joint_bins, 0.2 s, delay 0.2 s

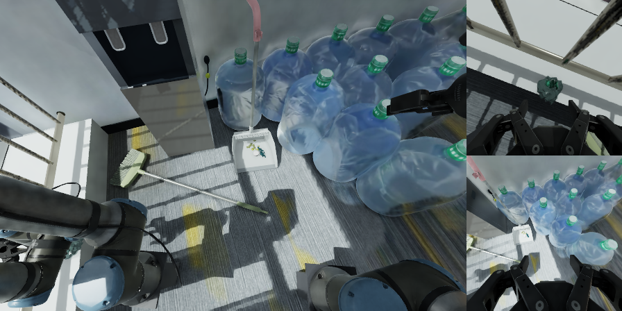R joints -72 -55 -110 -78 83 15, 381 -375 726, 49 1 -87, 2 -100 0, 88. L joints 3 -104 -156 6 97 -38, 79 676 273, -14 31 -94, 75 65 10, 88. Camera 75 -31 1065, 47 7 -88, 7 -100 -5

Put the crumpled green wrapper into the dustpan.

128 128 128 128 128 128 255 130 97 133 153 129 126 255
